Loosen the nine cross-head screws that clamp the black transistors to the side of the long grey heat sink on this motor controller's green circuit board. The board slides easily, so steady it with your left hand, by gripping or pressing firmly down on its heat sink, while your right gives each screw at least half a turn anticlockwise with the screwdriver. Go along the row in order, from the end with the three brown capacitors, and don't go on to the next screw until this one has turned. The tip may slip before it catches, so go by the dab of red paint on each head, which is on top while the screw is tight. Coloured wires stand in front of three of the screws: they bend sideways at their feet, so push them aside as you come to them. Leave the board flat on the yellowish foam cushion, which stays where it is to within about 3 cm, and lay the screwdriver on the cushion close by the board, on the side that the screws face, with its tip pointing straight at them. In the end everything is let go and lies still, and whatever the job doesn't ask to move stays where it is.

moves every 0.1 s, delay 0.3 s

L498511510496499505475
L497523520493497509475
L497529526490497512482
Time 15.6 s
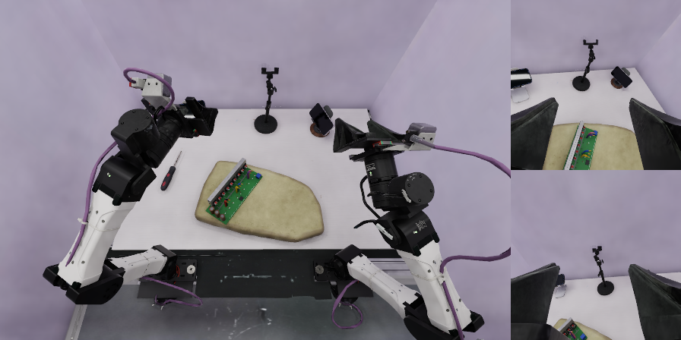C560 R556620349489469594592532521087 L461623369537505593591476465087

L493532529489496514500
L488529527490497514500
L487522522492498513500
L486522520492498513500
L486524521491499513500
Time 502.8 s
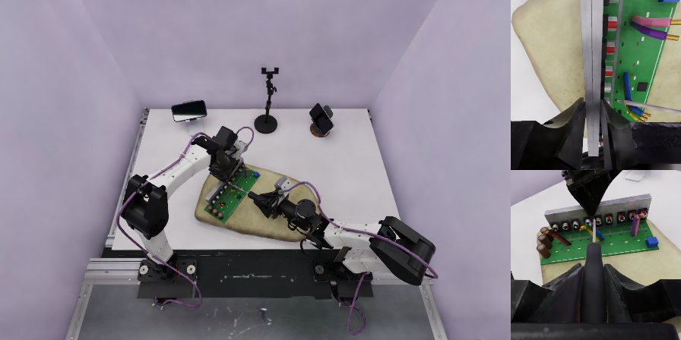C560 R502714344421510560561515578024 L468722371515596523581501441017

R494514475503492494490 L493539456476502508490
R493514475503491494490 L493539455476502508490
R493514474503491494490 L493539455476502508490
R493514474502491494490 L493539456476502508490
R494514476501491495490 L494539456476502508490
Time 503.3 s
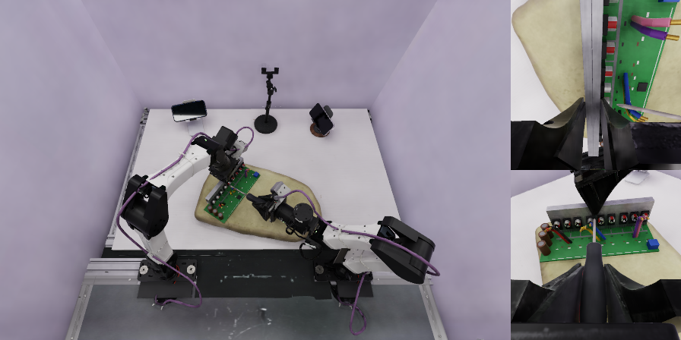C560 R500714342421510561562507578024 L468722371515596523581501441017

R495514479499491496490 L494539456476502508490
R498514483496492498490 L493539455476502508490
R500514486494492499490 L493539455476502508490
R501514488493493500490 L493539455476502508490
R503514490491493501490 L494539456476502508490
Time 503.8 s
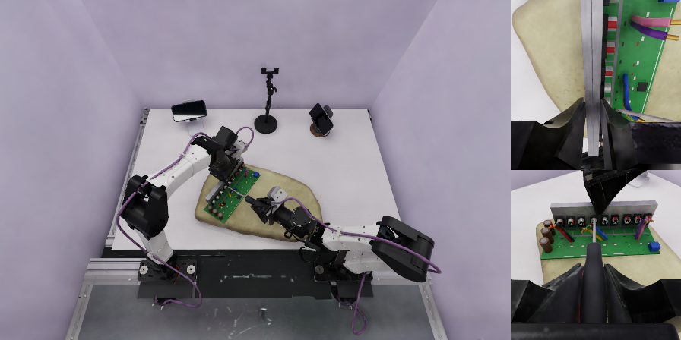C560 R499714340421510561561502579024 L468722371515596523581501441017

R503513491490493502490 L494539456476502508490
R504513492490494502490 L493539456476502508490
R506513493490495502490 L493539455476502508490
R507513495490496502490 L493539455476502508490
R506513494491496501490 L493539456476502508490
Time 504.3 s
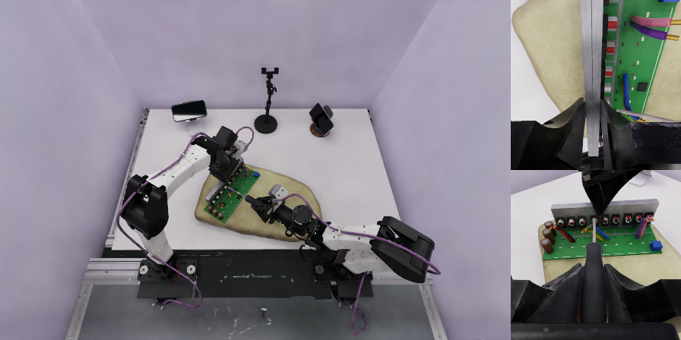C560 R500714341420510559560508580024 L468722371515596523581501441017

R507513496491497501490 L494539456476502508490
R508513497491498501490 L494539456476502508490
R509513498490499501490 L493539455476502508490
R509513499490499501490 L493539455476502508490
R509513499490499501490 L493539455476502508490
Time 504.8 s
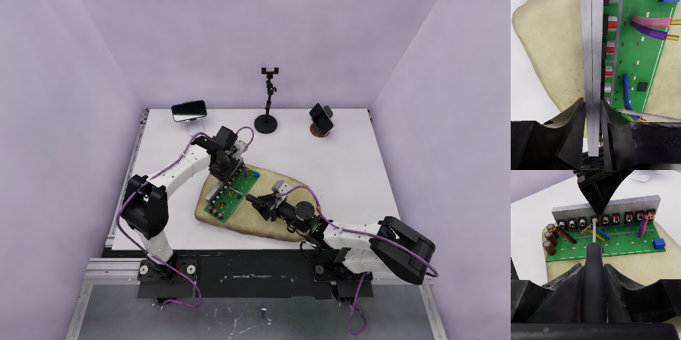C560 R501714342419510557558515580024 L468722371515596523581501441017

R509513500490499501490 L493539456476502508490
R509513499490499501490 L493539456476502508490
R509513499489499502490 L493539456476502508490
R507513497491499501490 L493539455476502508490
R505514495483501506490 L493539455476502508490
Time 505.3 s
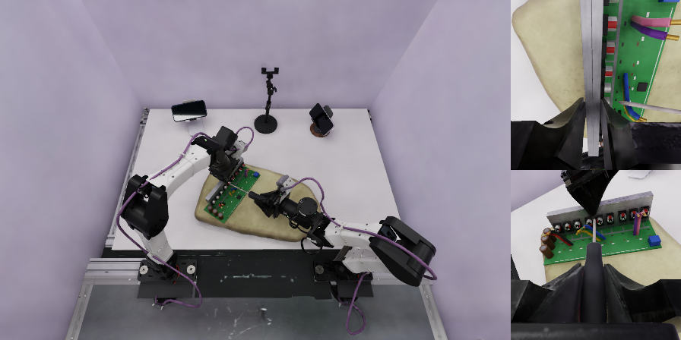C560 R503713345420510559559523577024 L468722371515596523581501441017

R504514494474504511490 L493539455476502508490
R504515494467506516490 L494539456476502508490
R504516494462508518490 L493539456476502508490
R504516494460509519490 L493539456476502508490
R504516494459509520490 L493539455476502508490
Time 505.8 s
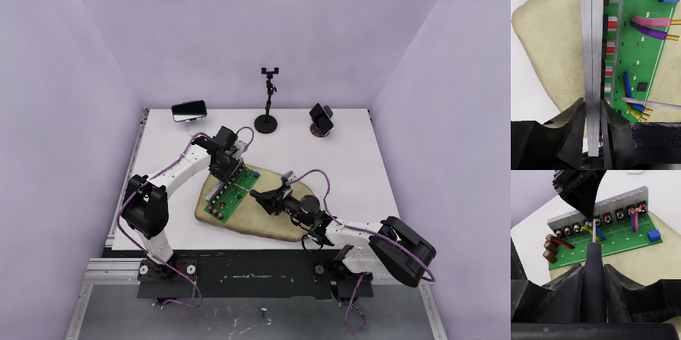C560 R504713346421511560558541570024 L468722371515596523581501441017

R502517497462509518490 L493539456476502508490
R501517499465508516490 L493539455476502508490
R499518500474505511490 L493539456476502508490
R498516501482503506490 L493539456476502508490
R497513501489501502490 L493539456476502508490
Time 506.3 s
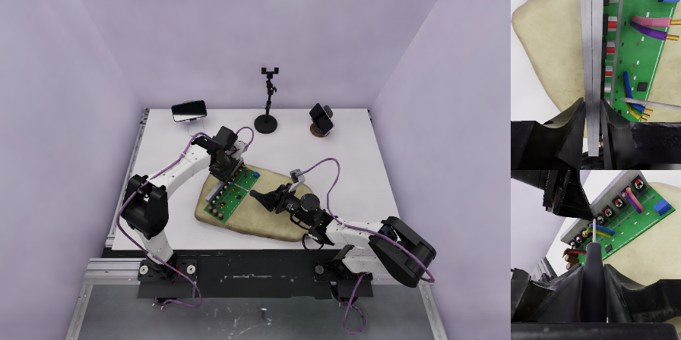C560 R503714346424515564550577541024 L468722371515596523581501441017

R496509501493500501490 L493539456476502508490
R496508501495499500490 L493539455476502508490
R496508501496499500490 L493539455476502508490
R495507500497499500490 L493539455476502508490
R495507500 L493539456476502508490
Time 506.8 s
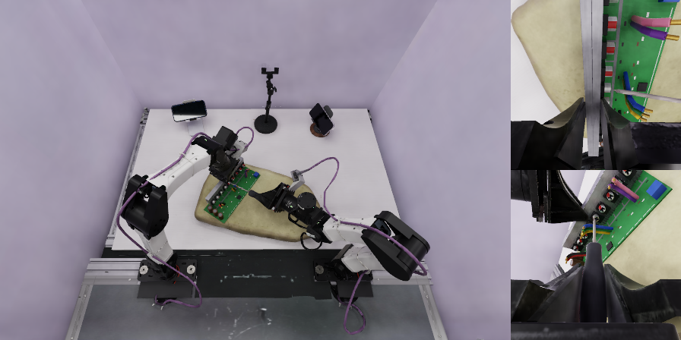C560 R502716347426519564546584528024 L468722371515596523581501441017

R494506500 L493539456476502508490
R495505501 L493539456476502508490
R500500500500500500490 L493539456476502508490
L493539456476502508490
R501500499 L494539455476502508490
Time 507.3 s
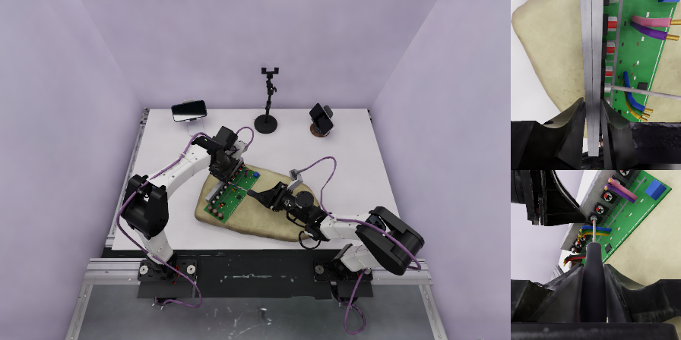C560 R501717348426520564546584527024 L468722371515596523581501441017

L493539455476502508490
R499502498496501503490 L493539455476502508490
R497503497492503506490 L494539455476502508490
R496504497488504508490 L494539456476502508490
R495505496486505510490 L494539456476502508490
R497504495481507513490 L493539455476502508490
R499503494476508516490 L493539455476502508490
R501502493472508519490 L493539455476502508490
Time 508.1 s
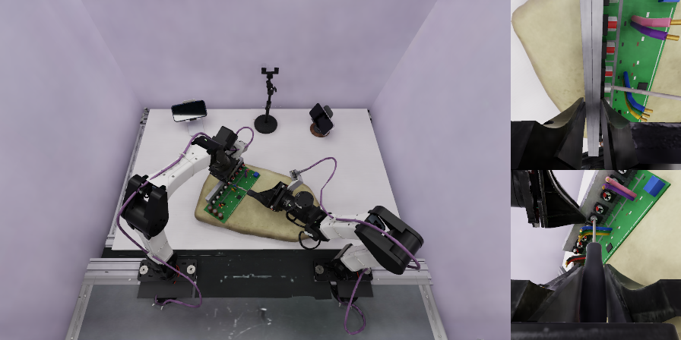C560 R501717348427521565543588520024 L468722371515596523581501441017

R502502493469509520490 L494539456476502508490
R502501492480505513490 L494539456476502508490
R501501493491502506490 L494539456476502508490
R501501494508497495490 L493539455476502508490
R500502495520493486490 L493539455476502508490
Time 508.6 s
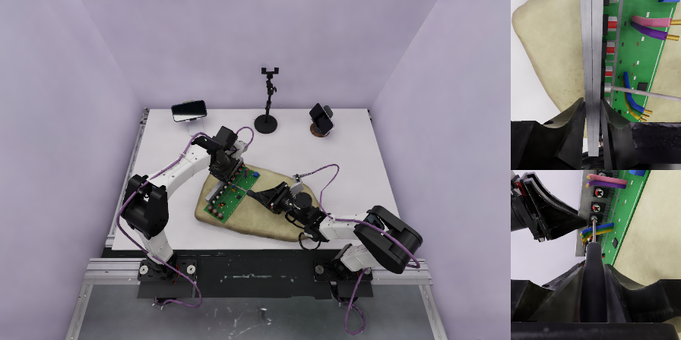C560 R500717347429525566526596492024 L468722371515596523581501441017

R499502496530490480490 L493539455476502508490
R498502496536488476490 L494539456476502508490
R498502497539487475490 L494539455476502508490
R498503497540487474490 L494539455476502508490
R499503497541487473490 L493539455476502508490
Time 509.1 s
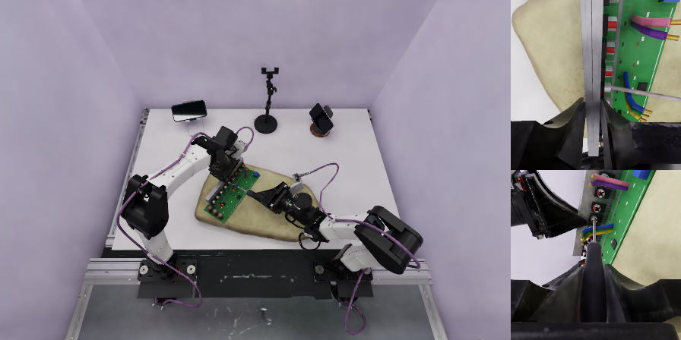C560 R501718347428522566538592511024 L468722371515596523581501441017

R500503496541487473490 L494539455476502508490
R501503496541487472490 L494539455476502508490
R501504497541487472490 L494539456476502508490
R500504498542487472490 L494539456476502508490
R499505498542488472490 L494539455476502508490
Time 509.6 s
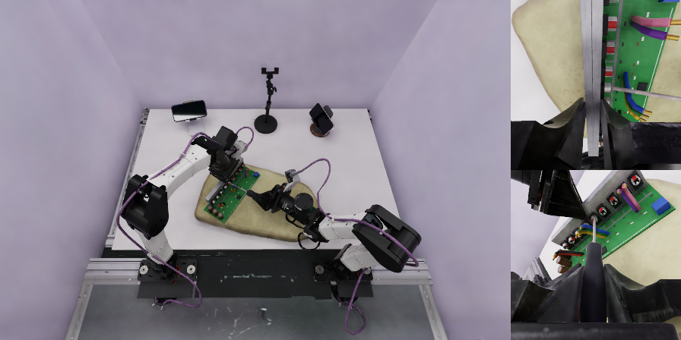C560 R501718348423515563556562555024 L468722371515596523581501441017

R498505499542488472490 L493539455476502508490
R499505500541488472490 L493539455476502508490
R500504500541488472490 L494539455476502508490
R501504500542488472490 L494539456476502508490
R501504500542488472490 L494539456476502508490
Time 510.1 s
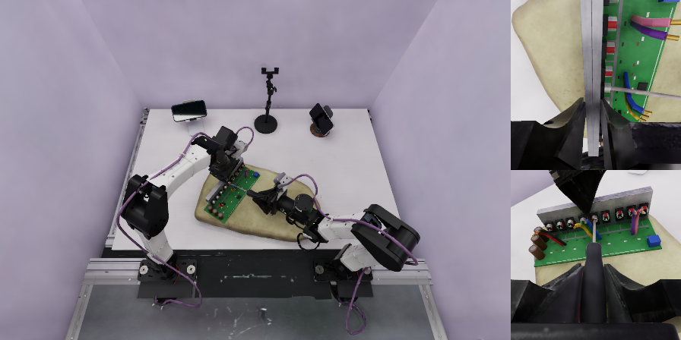C560 R501718349418511556557511581024 L468722371515596523581501441017

R502504499542489472490 L494539455476502508490
R502504500542489472490 L493539455476502508490
R501504501542489472490 L493539455476502508490
R501504501542489472490 L494539455476502508490
R501503501542489472490 L494539455476502508490
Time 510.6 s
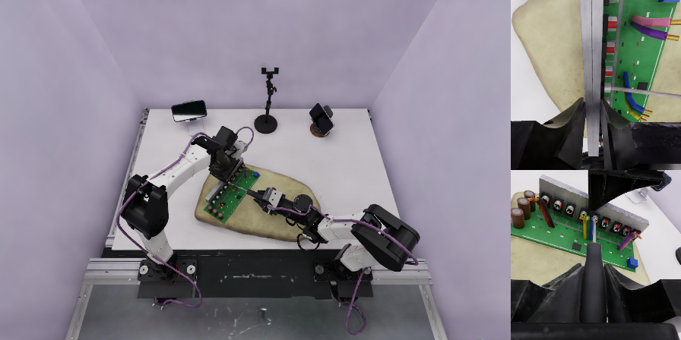C560 R501717350413512548539457581024 L468722371515596523581501441017

R503502501542490471490 L494539455476502508490
R504502500542490471490 L494539456476502508490
R504501501542490471490 L494539455476502508490
R503502502542490472490 L494539455476502508490
R501502503542489472490 L493539455476502508490
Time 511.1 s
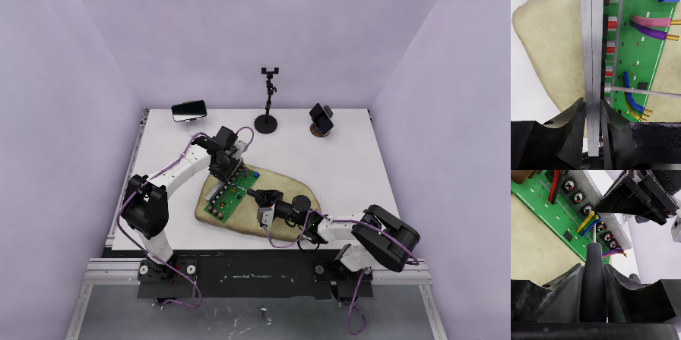C560 R501717350411518541508416554024 L468722371515596523581502441017

R500502503542489472490 L494539455476502508490
R500501503542488472490 L494539455476502508490
R500500502542487472490 L494539456476502508490
R500500502531491479490 L494539456476502508490
R499500501520493486490 L494539455476502508490
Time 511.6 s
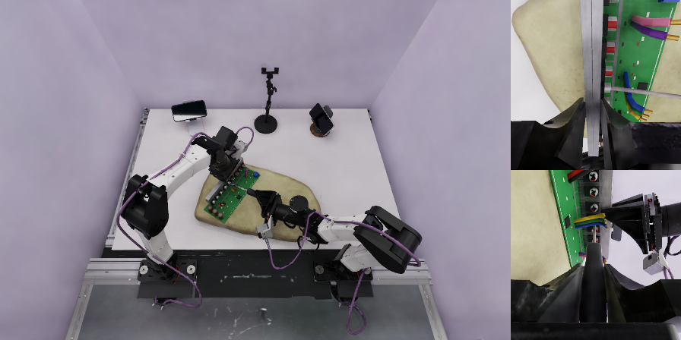C560 R501716350411526538476403509024 L468722371515596523581502441017

R500499501510497492490 L493539455476502508490
R499499502505498495490 L493539455476502508490
R500500500500500500490 L494539455476502508490
R500500500500500500490 L494539455476502508490
L494539455476502508490
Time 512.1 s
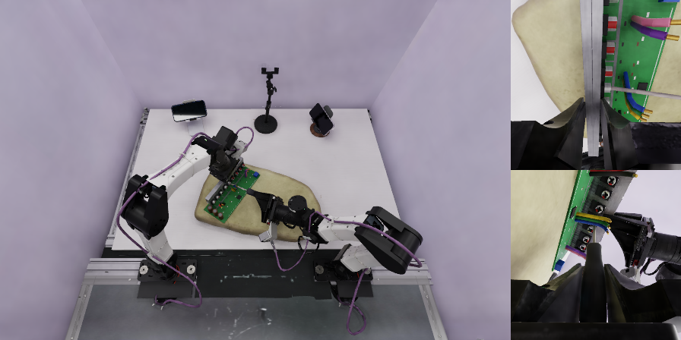C560 R500716349413531539460410483024 L468722371515596523581502441017

L494539456476502508490
L494539456476502508490
L494539455476502508490
L493539455476502508490
L493539455476502508490
L494539455476502508490
L494539455476502508490
L494539455476502508490
L494539456476502508490
R501499498496502502490 L494539455476502508490
R503498495492504505490 L494539455476502508490
R503498494490505505490 L494539455476502508490
R507497494491504505490 L494539455476502508490
R500500500500500500490 L494539455476502508490
R500500500500500500490 L493539455476502508490
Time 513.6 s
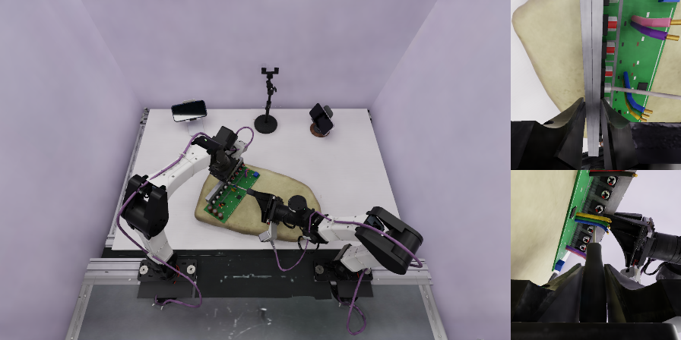C560 R500716349413531539462409487024 L468722371515596523581502441017

L493539456476502508490
L493539456476502508490
R502499498496502503490 L493539456476502508490
R504498496491503506490 L493539456476502508490
R504498496491503506490 L493539456476502508490
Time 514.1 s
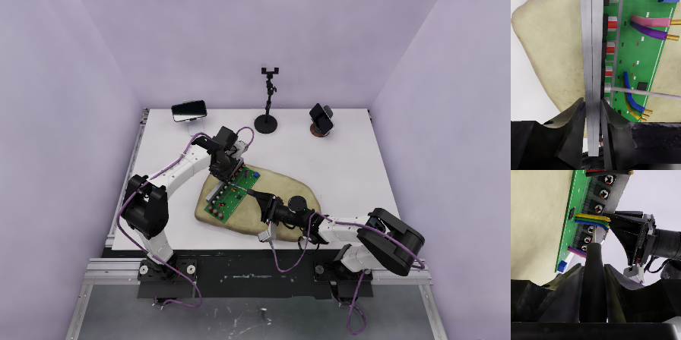C560 R500715349413531539463408489024 L468722371515596523580502441017

R506497495492503505490 L493539456476502508490
R509497493495502504490 L493539455476502508490
R510497492496502503490 L493538455476502508490
R511498491496501503490 L493539456476502508490
R512501491495501503490 L493539456476502508490
R511502492495501502490 L493539456476502508490
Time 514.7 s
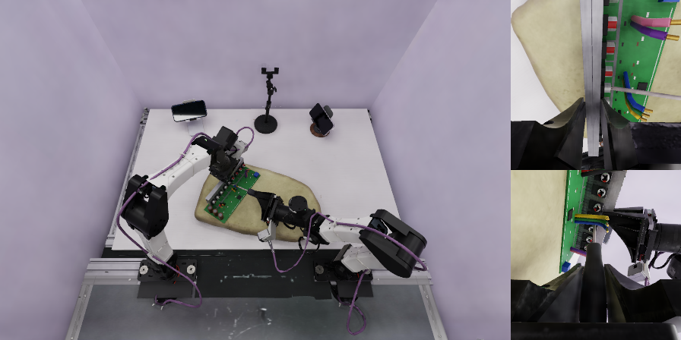C560 R501715349413529539467406498024 L468722371515596523580502441017

R509512491487502504490 L492539455476502508490
R507518491480503506490 L493539455476502508490
R506520492469506513490 L493539455476502508490
R505518492460509519490 L493539456476502508490
R505516492454510524490 L493539456476502508490
